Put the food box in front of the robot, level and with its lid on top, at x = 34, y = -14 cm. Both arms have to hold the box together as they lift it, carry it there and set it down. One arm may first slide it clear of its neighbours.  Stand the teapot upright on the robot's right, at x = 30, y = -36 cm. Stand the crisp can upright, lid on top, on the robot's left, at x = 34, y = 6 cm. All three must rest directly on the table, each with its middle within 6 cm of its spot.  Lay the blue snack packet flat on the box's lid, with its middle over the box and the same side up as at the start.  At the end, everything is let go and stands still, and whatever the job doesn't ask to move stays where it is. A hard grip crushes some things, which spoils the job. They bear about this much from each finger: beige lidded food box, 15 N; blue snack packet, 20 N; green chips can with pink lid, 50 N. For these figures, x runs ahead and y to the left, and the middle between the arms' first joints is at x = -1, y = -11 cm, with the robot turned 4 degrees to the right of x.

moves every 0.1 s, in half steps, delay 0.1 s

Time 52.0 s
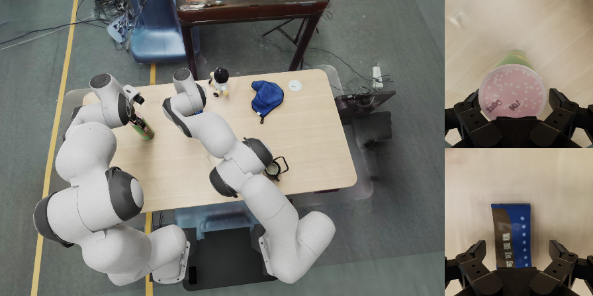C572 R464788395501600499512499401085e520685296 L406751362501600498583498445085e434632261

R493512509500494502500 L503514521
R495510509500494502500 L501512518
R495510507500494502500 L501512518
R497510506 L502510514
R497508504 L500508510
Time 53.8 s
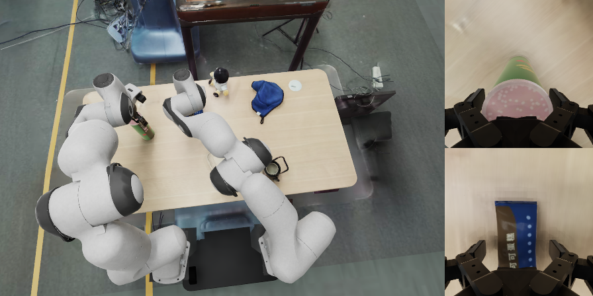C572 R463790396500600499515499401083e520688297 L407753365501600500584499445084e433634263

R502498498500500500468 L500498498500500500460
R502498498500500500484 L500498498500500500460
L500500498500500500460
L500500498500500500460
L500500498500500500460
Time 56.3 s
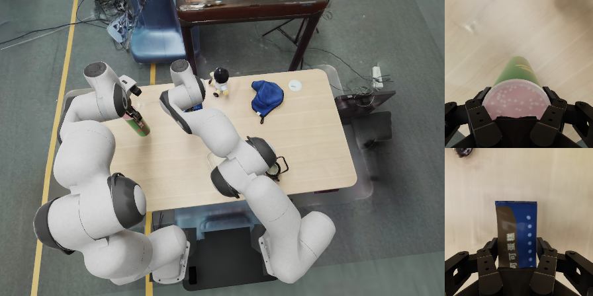C572 R463775396500600499516499401050e521679294 L407738364499600500583500445066e436631257

R497500504 L502504502
R497500504
R497500504
R497500504
hold
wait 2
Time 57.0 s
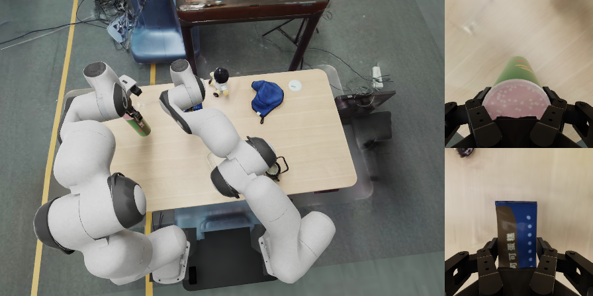C572 R463775396500600499516499401050e521679294 L407738364500600500583500445066e436631257

hold
hold
hold
hold
hold
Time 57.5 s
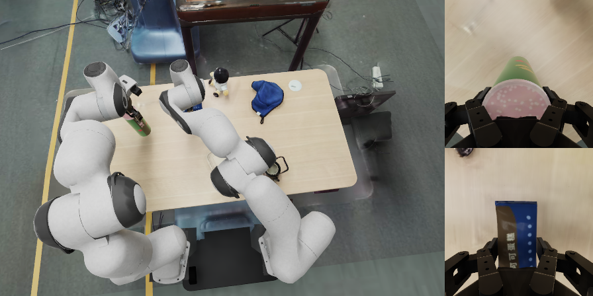C572 R463775396501600500515499401050e521680294 L407738365500600499583500445066e436631257

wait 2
R511496483500508502500 L512500490
R519494469500516502500 L521500479
R533488442500526502500 L538500463
R543480418500532502500 L549500445
R547474402500532502500 L553496433
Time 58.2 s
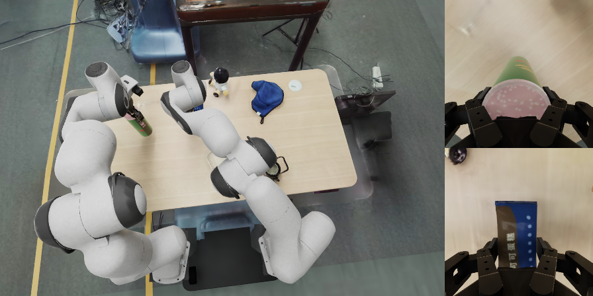C572 R465776395501600500507500400050e521677293 L409739364501600499583499444066e437630257

R551470388498534502500 L558492424
R555468381497534504500 L559488420504496503490
R559470380499536504500 L561490418506494503490
R547478402499526506500 L545492432505494505490
R547480402499528506500 L547494430505494505490
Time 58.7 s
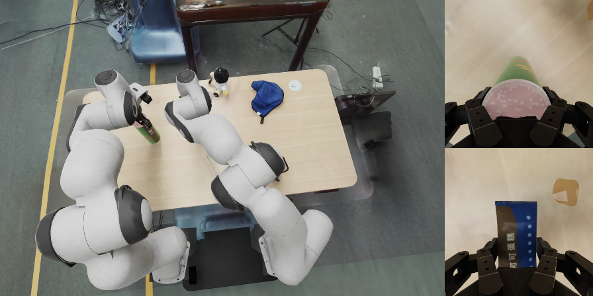C572 R473772381502600500486500401050e523661283 L419739355503600497582496443066e441628250

R548482400499532506500 L551496429505494505490
R550482396499534504500 L556496426505494505490
R553480389499536504500 L561496418505494505490
R554478385499538506500 L564496413505494507490
R551478390501536506500 L557496418507494507490
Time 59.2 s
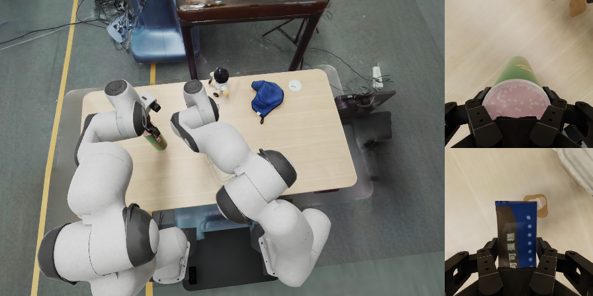C572 R481769369502600499465500406050e527650274 L429739346503600497582496443066e446626240

R553478391501538506500 L560498414507494507490
R555478389501538504500 L560498412507494507490
R550480398501534504500 L553500417505492507490
R550480398501534504500 L553500415505492507490
R550482398501538504500 L556500413505494505490
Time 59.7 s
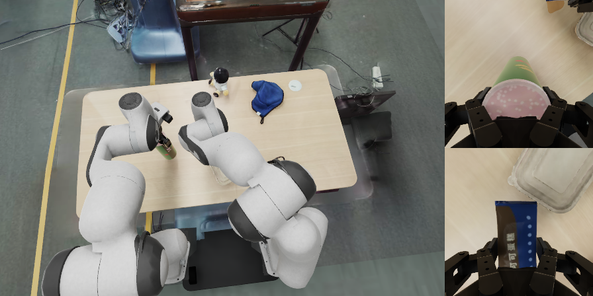C572 R489766355502600500443501418050e534640264 L441738334503600497582496443066e452625228

R545484406499534504500 L549500418505494505490
R546484400499534506500 L549502416505494507490
R547484394499536506500 L550506413505492507490
R544486399501532506500 L543506418503492507490
R545486392501532508500 L532516426503492507490
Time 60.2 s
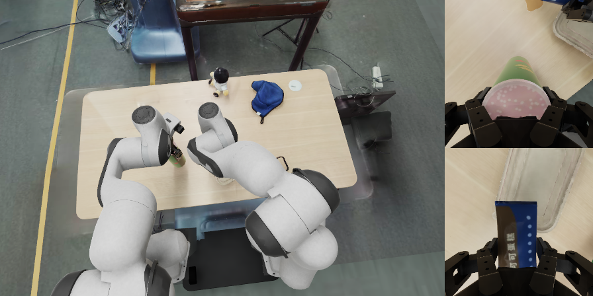C572 R497763343504600500425503434050e544633258 L453738324504600499582496442066e455626216

R545486388500532510500 L520522436503492509490
R546488386498532510500 L512528445503492507490
R541500391498532510500 L504542458503494507490
R534512398498530510500 L497554469505494507490
R522532420498520510500 L491554478505492507490
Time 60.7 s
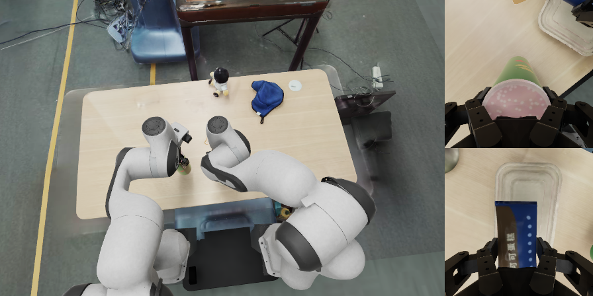C572 R506761329504600501412504453050e558628252 L458742316503600498582496442066e456628210

R513544441498510510500 L491548482505492507490
R506548460499502508500 L492542487503492505490
R503540470 L493532491501494504490
R500540476 L495530491501494504490
R497540477 L495528493501494504490
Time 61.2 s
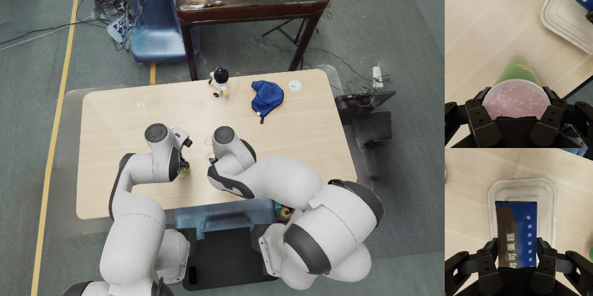C572 R508766323501600501409502459050e561627251 L458747315502600499582498443066e456628211

R497540477 L495528493503494505490
R497534477497496504500 L493528491501494504490
R497532477497494504500 L494528489501494504490
R495530477497494504500 L494530489501494504490
R495530477497494504500 L493530491503494505490
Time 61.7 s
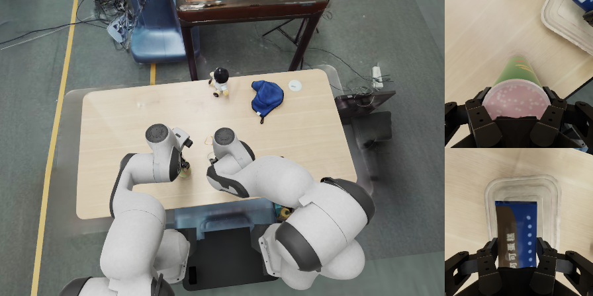C572 R509769324502600501408502460050e557628252 L458749315502600499582498443066e456627212

R495532477497494504500 L493530491503494505490
R493528477499494504500 L493528491501494504490
R493524477499496504500 L494524489501494504490
R495518477499496504500 L493520491501494504490
R495516477497496504500 L493518491503494505490
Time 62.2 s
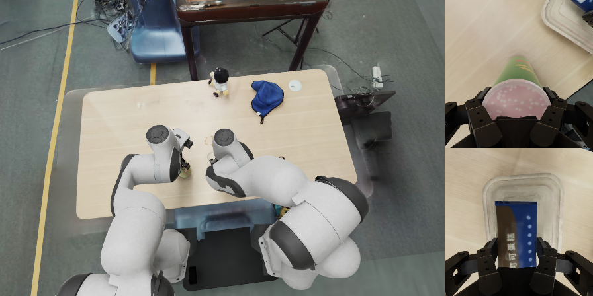C572 R509772324502600501408502460050e555628253 L458751315502600499582498443066e456627214

R495514477497496504500 L493516491503494505490
R495514477497496504500 L493516491503494505490
R497514479 L494514489501494504490
R498510484 L493510493
R502506490 L494504497
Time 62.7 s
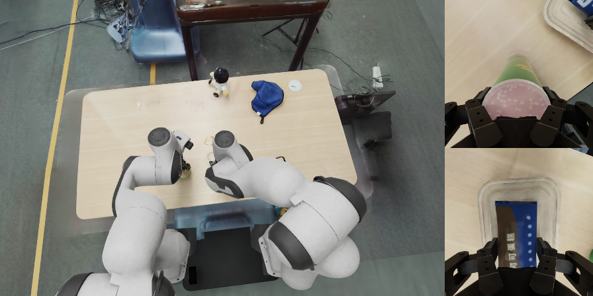C572 R508773321501600500409501459050e554629253 L458753314501600500583499444066e456627214

L494498501
L494498501
R500496502 L494498501
R500496502 L494498501
R500496502 L494498501
R500496502 L494498501
L494498501
R500496502 L494498499
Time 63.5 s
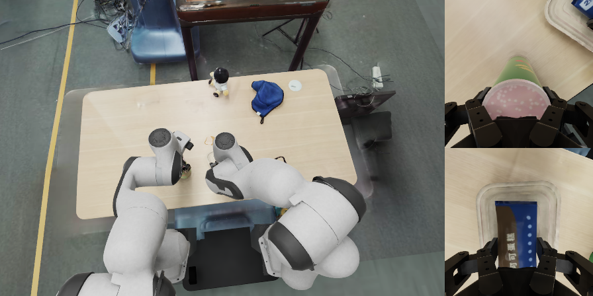C572 R508774320500600500409500458050e554629253 L458753314501600500584499445066e456627214

hold
R500496502
hold
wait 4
R502500500500500500534 L500498498500502500519
R502500500500500500534 L500498498500502500519
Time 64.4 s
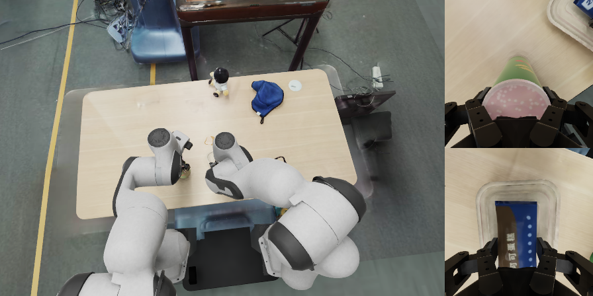C572 R508774321500600500409500458051e554629253 L457753314500600500584500446066e457627214

R502500500500500500533 L500498498500502500519
R502500500500500500519 L500498498500502500513
R502500500500500500506
R502500500
R500500498
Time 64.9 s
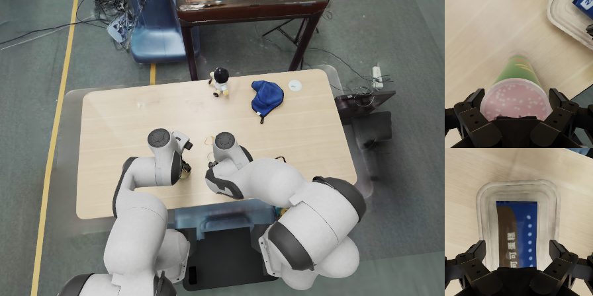C572 R508774321500600500409500458085e555628253 L457753314500600500584500445085e457627213

R500500498
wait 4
R500486498 L500486500
R500472498 L500470500
R502454498 L500452500
R502440498 L502438502
R502426500 L501430504
R502418500 L501428506
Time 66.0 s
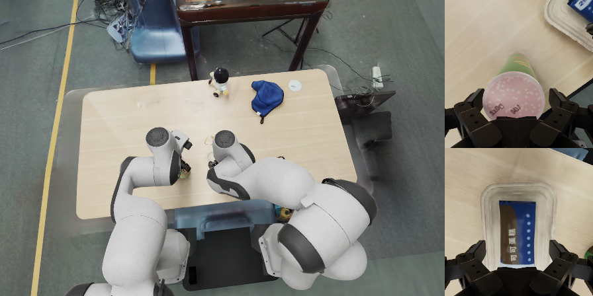C572 R508768321500600500410500456085e560627251 L457748313500600500584500445085e457628209

R502426500 L501422506
R502436500 L501420506
R500462500 L501434506
R500482500 L501450506
R500496500503504496500 L501464506
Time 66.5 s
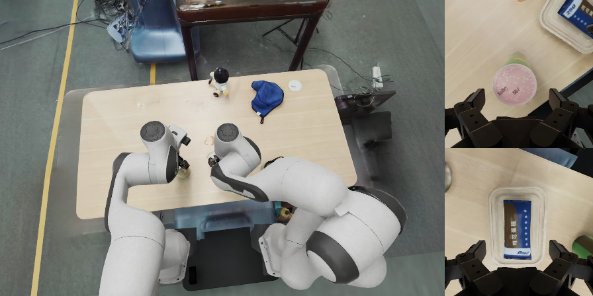C572 R508756321498600499410498456085e572626247 L457735313500600501584500445085e458631200

R500502500503504494500 L501474506
R500504500503504494500 L501476506
R500504500e483498495 L499480506
R502504500e483500495 L499484506
R504506503 L499488506
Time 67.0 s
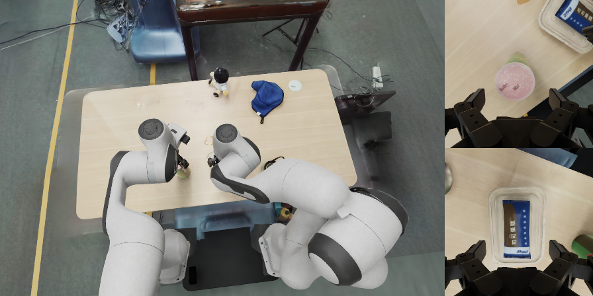C572 R508755320499600500409499457085e573626247 L457732313501600501584500445085e458632198

R502508502 L501490506
R500510500 L501490506
R496506499 L501492506
R494504499 L499496506
R494500501 L499500504
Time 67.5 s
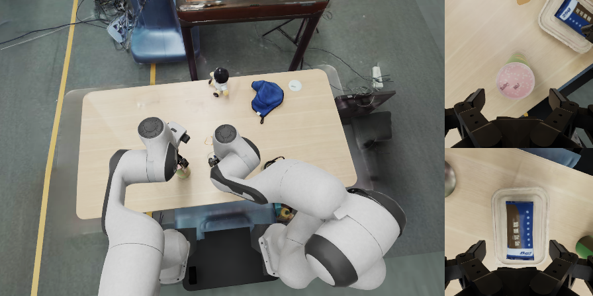C572 R509756320501600500409501458085e571626246 L457730314500600501583500445085e458632198

R493498503 L500504502
R495498503 L500504502
R497498504 L500504502
L500504502
L500504502
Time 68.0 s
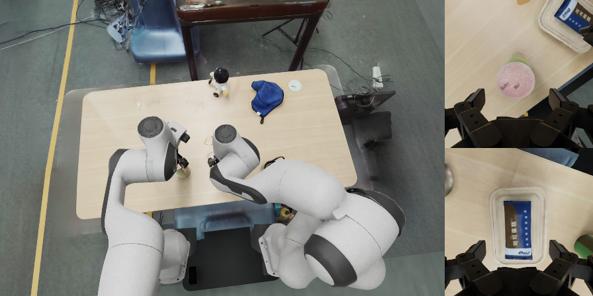C572 R508756320500600500409500459085e571626246 L457730314500600501583500445085e458632198

L500504502
L499504504
L499502504
L499500504
hold
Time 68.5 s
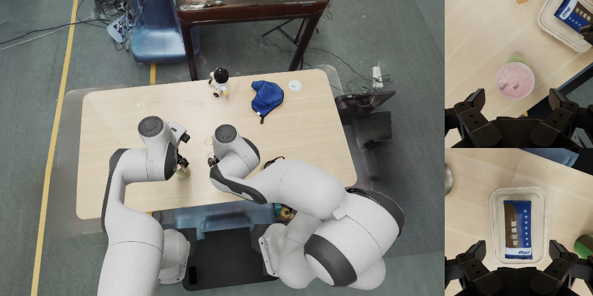C572 R508756321500600500409500458085e571626246 L457730314500600500583499445085e458631199

hold
hold
hold
hold
hold
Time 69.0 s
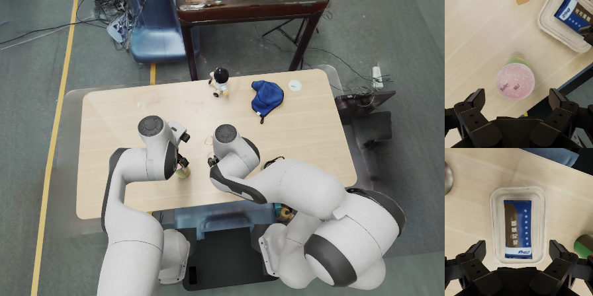C572 R508756321500600500409500458085e571626246 L457730314501600500583499445085e458631199

hold
hold
hold
hold
hold
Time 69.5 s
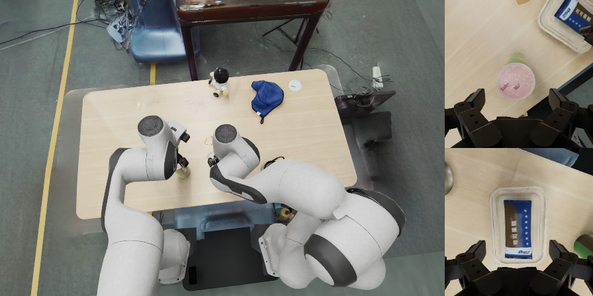C572 R508756321500600500409500458085e571626246 L457730314501600500584499445085e458631199

hold
hold
hold
hold
hold
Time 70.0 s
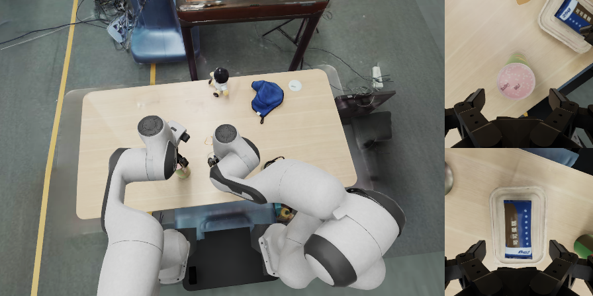C572 R508756321500600500409500458085e571626246 L457730314501600500584499445085e458631199

done
